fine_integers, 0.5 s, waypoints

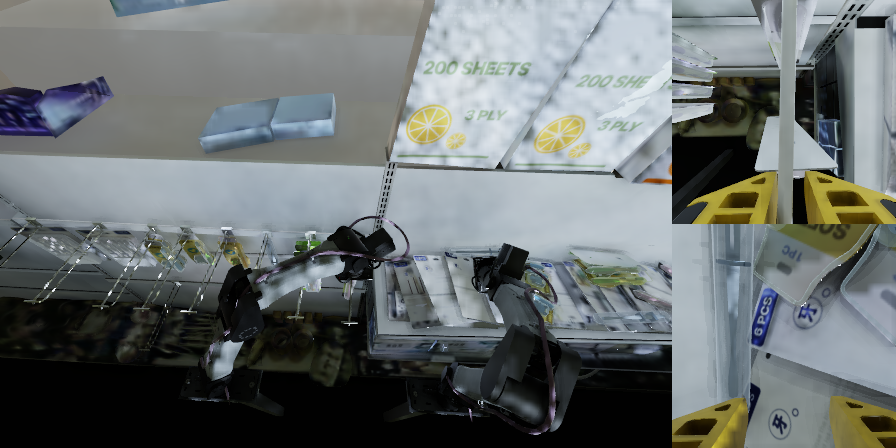R 335 -448 130, 64 -21 -74, -76 -18 -62, 39. L 289 -44 170, 38 -2 -92, 1 -100 2, 13. Camera -99 -8 882, 62 2 -79, 5 -100 1
33499,-44829,12958,-19886,17930,-9500,3949,28932,-4362,17040,30630,208,6076,1269

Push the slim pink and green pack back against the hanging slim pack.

37550,-48161,12809,-18037,17493,-9661,3474,32087,-4066,16196,30874,-41,6401,1230
